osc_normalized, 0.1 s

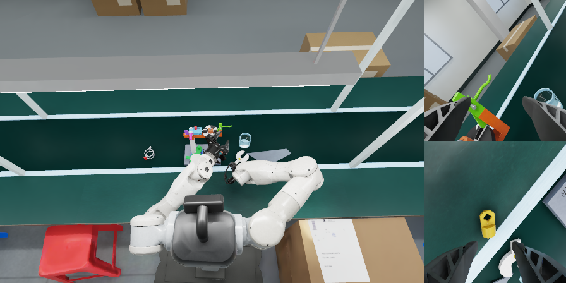R 402 -181 73, 39 3 -92, 72 61 33, 42. L 488 -92 330, 83 -50 -26, -54 -55 -64, 60. Camera -152 -30 1395, 50 0 -86, -2 -100 -1

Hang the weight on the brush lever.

[-0.009, 0.002, -0.006, -0.007, -0.005, 0.010, 0.00, -0.003, -0.003, -0.009, -0.150, 0.040, 0.040, -0.67]
